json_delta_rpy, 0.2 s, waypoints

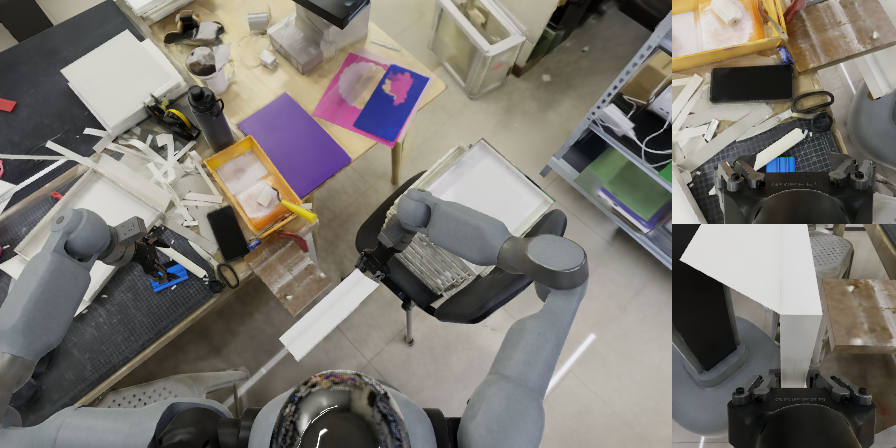R 361 -32 16, -46 51 -73, 73 68 0, 28. L 398 432 131, 13 -27 -95, -91 -41 -1, 86. Camera 44 -4 1236, 38 2 -92, 1 -100 -2

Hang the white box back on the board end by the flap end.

{"right": {"position": {"x": 7.9, "y": 9.2, "z": -63.7}, "rotation": {"roll": -0.3, "pitch": 0.4, "yaw": -0.2}, "grip": 0.00}, "left": {"position": {"x": 1.8, "y": 44.9, "z": -34.5}, "rotation": {"roll": 11.8, "pitch": 6.0, "yaw": 0.6}}}
